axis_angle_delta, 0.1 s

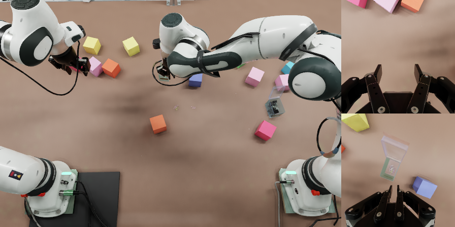R 450 22 86, -2 1 -100, 26 -97 -2, 20. L 380 391 241, 0 0 -100, -12 -99 0, 63. Camera -95 17 1036, 35 1 -94, 0 -100 -1

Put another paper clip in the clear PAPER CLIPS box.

right position: -6.9 -6.8 -2.8; rotation: -0.02 -0.05 1.00 27.8; gripper: 2.0
left position: 0.0 0.0 0.0; gripper: 6.2
